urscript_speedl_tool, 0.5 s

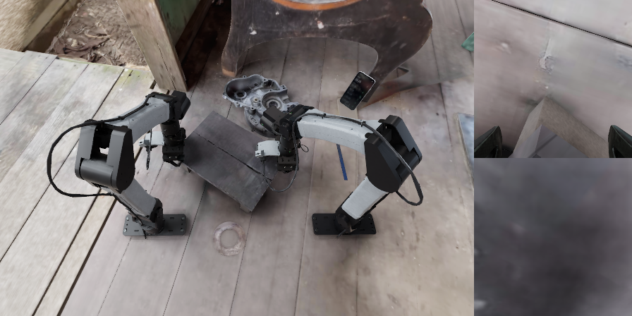R 165 780 406, 6 100 3, -1 -3 100, 76. L -211 774 428, -6 99 -10, -7 9 99, 77. Camera 850, 0 88 47, 100 0 0

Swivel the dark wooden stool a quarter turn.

speedl(in_tool([0.019, -0.114, 0.001, 0.00, 0.00, 0.64]), a=5) # right
rq_move(58) # right
speedl(in_tool([-0.060, 0.094, -0.003, -0.01, 0.01, 0.65]), a=5) # left
rq_move(57) # left
